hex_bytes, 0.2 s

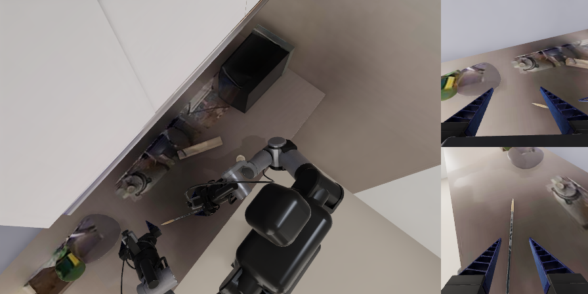R -118 1388 126, -66 68 -30, -41 1 91, 62. L -333 1260 25, -47 59 65, 82 1 58, 103. Camera 1451, 0 96 28, 100 0 0

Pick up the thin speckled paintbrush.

83A7C386D7D17C481D6BD800800800800800800000
